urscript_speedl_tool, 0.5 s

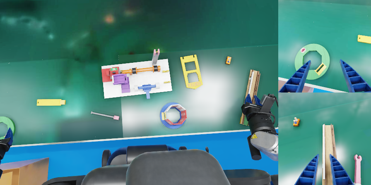R 537 1010 132, 20 63 75, 97 0 -26, 26. L -621 981 -35, -18 71 68, 97 0 26, 70. Camera 1071, 0 99 15, 100 0 0

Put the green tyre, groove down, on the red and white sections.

speedl(in_tool([0.000, 0.000, 0.000, 0.00, 0.00, 0.00]), a=5) # right
rq_move(189) # right
speedl(in_tool([-0.059, -0.003, 0.071, 0.01, 0.01, 0.01]), a=5) # left
rq_move(115) # left
